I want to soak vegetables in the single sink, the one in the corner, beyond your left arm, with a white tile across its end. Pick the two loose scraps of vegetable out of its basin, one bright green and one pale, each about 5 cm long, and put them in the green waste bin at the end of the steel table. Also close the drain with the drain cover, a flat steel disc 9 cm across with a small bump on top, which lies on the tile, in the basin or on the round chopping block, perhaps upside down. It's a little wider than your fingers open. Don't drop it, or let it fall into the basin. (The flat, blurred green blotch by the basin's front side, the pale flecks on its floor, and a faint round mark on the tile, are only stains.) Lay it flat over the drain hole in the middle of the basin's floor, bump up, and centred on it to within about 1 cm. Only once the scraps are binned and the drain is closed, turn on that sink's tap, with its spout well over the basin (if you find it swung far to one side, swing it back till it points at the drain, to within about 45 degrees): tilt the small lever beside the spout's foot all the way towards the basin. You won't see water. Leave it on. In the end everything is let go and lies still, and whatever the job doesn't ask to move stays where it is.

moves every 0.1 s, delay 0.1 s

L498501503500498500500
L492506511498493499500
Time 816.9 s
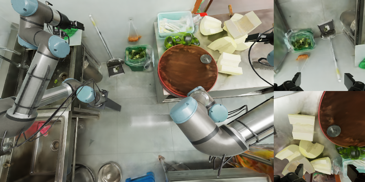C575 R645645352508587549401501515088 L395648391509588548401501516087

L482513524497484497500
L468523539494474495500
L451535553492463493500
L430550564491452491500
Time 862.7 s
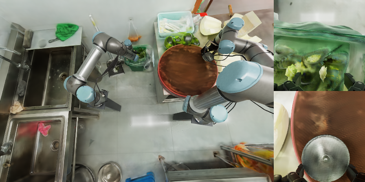C575 R629724381500600500400500494085 L459848464506599511400506494087

R466501502500491500490
R429501502500481500490
R389502497500470500490
R354502487500460500490
R378502486500466500490
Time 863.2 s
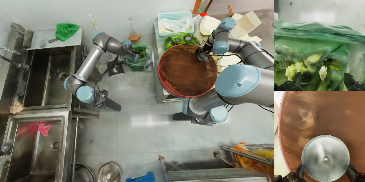C575 R614724382500600500402500481085 L459848464506599511400506494087

R364501473500462500490
R402501476500472500490
R389501464500468500490
R385501454500466500490
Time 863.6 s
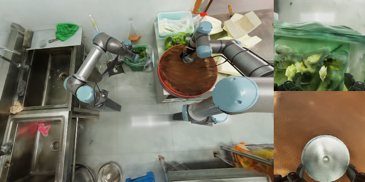C575 R583724377500600500412500453085 L459848464506599511400506494087

R408502461500473500490
R413502457500473500490
R433502463500479500490
R454501473500485500490
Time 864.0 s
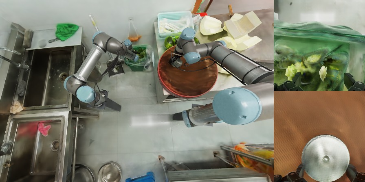C575 R560724367500600500426500433085 L459848464506599511400506494087

R471501482500491500490
R485501490500495500490
R493501495
R496501497
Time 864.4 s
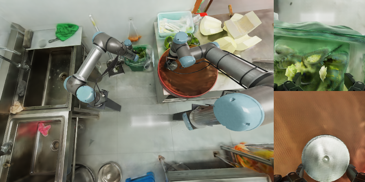C575 R551724362500600500433500426085 L459848464506599511400506494087

R498501498
hold
hold
hold
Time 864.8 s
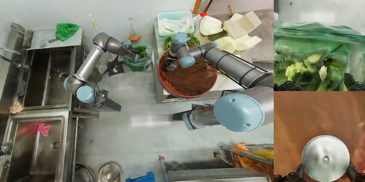C575 R550724362500600500433500425085 L459848464506599511400506494087

hold
R501506501
R501512501
R501518501
R501522501
R501520500
R501517500
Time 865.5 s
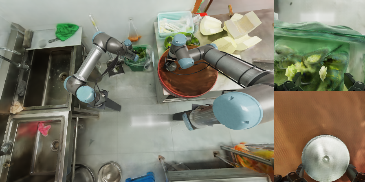C575 R550727362500600500434500425085 L459848464506599511400506494087

R501514500
R501512500
R501509501
R501506501
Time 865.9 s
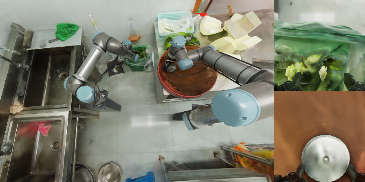C575 R550731361500600500434500425085 L459848464506599511400506494087

R501504501
R501502500
R500502500499500500514
R500501500
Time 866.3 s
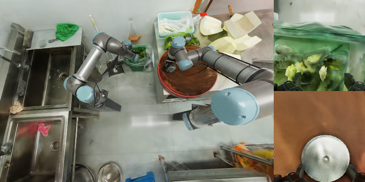C575 R550732362500600500434500425085 L459848464506599511400506494087

hold
hold
hold
hold
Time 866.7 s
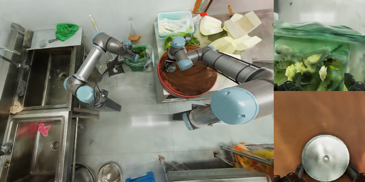C575 R550732362500600499434499425088 L459848464506599511400506494087

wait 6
R498499502
R495498505
R493493506
R492489507
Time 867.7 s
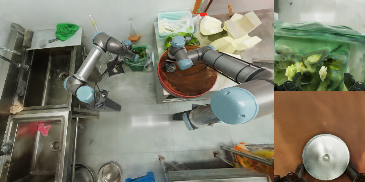C575 R550732362500600500434500425088 L459848464506599511400506494087

R493484505
R495480504
R497482502
R498479502
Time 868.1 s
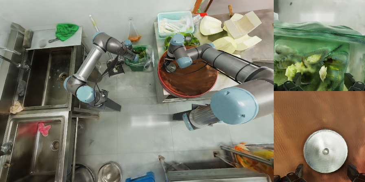C575 R548729364500600499434499425088 L459848464506599511400506494087

R499478501
R499481500
R499486500
R499491500
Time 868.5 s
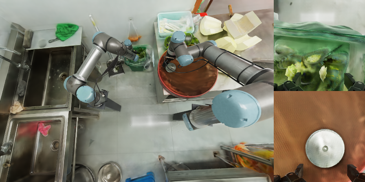C575 R548724364500600499434499425088 L459848464506599511400506494087

R499495500
R500497500
R500498500
hold
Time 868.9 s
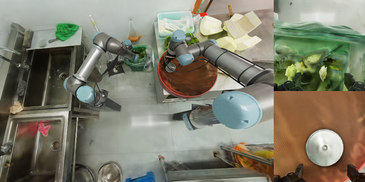C575 R548722364500600499434499425088 L459848464506599511400506494087

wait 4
R503497502501501500500
R514489508501504501500
R530477516503508503500
R551462525504514505500
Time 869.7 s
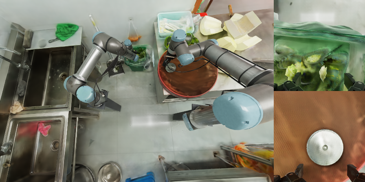C575 R549721364500600500433500426088 L459848464506599511400506494087

R572446532506519507500
R593432534508524509500
R612419531510528510500
R591435522508522508500
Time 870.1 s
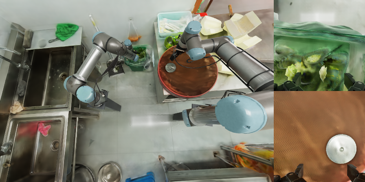C575 R564709372495600505423499436088 L459848464506599511400506494087

R601429514510524508500
R609423504512527507500
R588438501510522506500
R597430492512525505500
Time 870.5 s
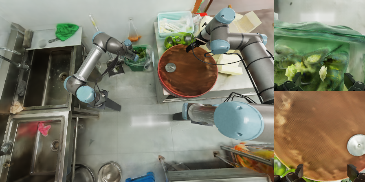C575 R589692376490598515411498454088 L459848464506599511400506494087

R602425481514527505500
R581440482511522503500
R586434472513524502500
R584432463514525501500
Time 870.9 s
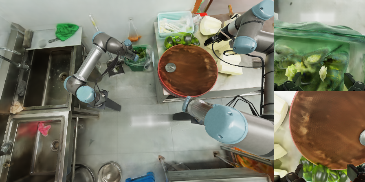C575 R612675374490596527404497473088 L459848464506599511400506494087

R584429455515527500500
R579430449515528499500
R568435448514527498500
R555445452513524497500
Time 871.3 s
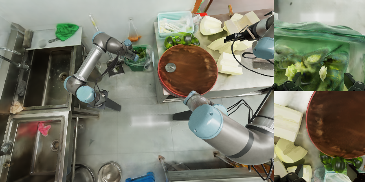C575 R632658364497592540400499494088 L459848464506599511400506494087

R541456459510519497500
R528468469508514497500
R517480480505509498500
R510489489503505499500
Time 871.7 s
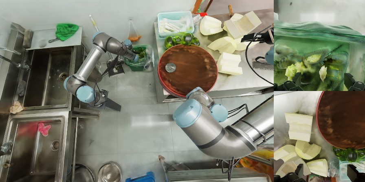C575 R643647354506588548401501512088 L459848464506599511400506494087

R505494494
R503497498
R501499499
hold
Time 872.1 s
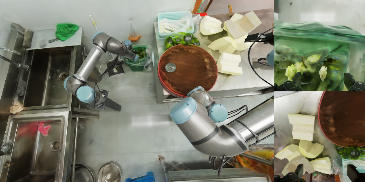C575 R645645352508587549401501515088 L459848464506599511400506494087

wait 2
L504493500
L516475501500503501500
L534447500499505501500
L554412498498508501500
L572379490497511501500
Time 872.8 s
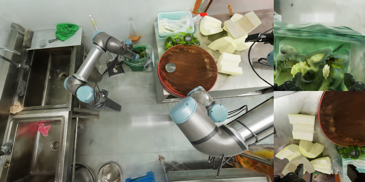C575 R645645352508587549401501515088 L462843464505599510400506496087

L560396490498510501500
L568375479497512501500
L549406482498509501500
L556381468497511502500
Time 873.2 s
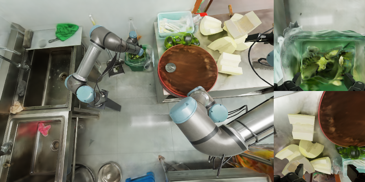C575 R645645352508587549401501515088 L478817462505600508400505505087

L542408474498509501500
L549380458497511502500
L536407466498509501500
L540382449497511502500
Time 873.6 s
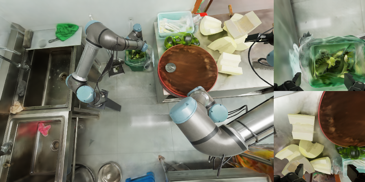C575 R645645352508587549401501515088 L490792455504600505401503513087

L529409459498509501500
L529388443497511502500
L525376430497512502500
L519398441498510501500
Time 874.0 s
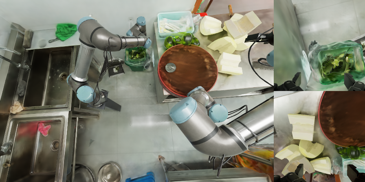C575 R645645352508587549401501515088 L498767444503600502402502521087

L514394433498511501500
L507400433498510501500
L503409435498510502500
L500427446498508501500
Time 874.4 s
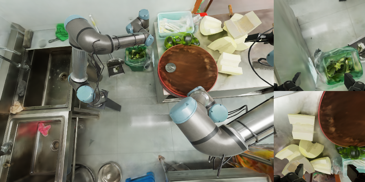C575 R645645352508587549401501515088 L502741428502600500404502530087

L498450463499505501500
L498470477499503501500
L499484488
L500492494
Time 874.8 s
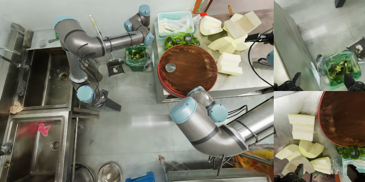C575 R645645352508587549401501515088 L502727418501600499406501534087

L500496497
L500497498
L500498499
hold
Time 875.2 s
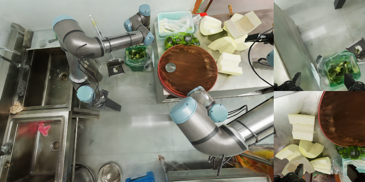C575 R645645352508587549401501515088 L502726417500600499406501535087

hold
hold
L515500492500503500500
L553498469500511500500
L603495433501521500500
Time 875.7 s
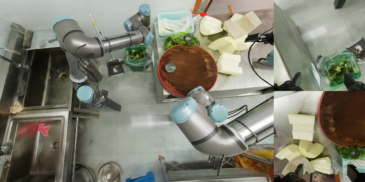C575 R645645352508587549401501515088 L503725416500600499407501536087

L596496438501519500500
L626495403501526500500
L596497422501520500500
L613496393501525501500
